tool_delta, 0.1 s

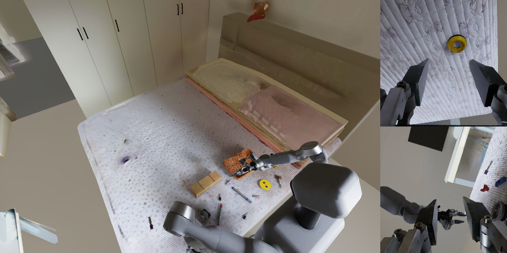R 294 1237 704, -90 -4 -44, -21 91 35, 33. L -11 1421 256, -25 96 -8, 29 0 -96, 48. Camera 1495, 0 73 69, 100 0 0

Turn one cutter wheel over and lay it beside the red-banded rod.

R500500500500500500501 L503507502499501497501
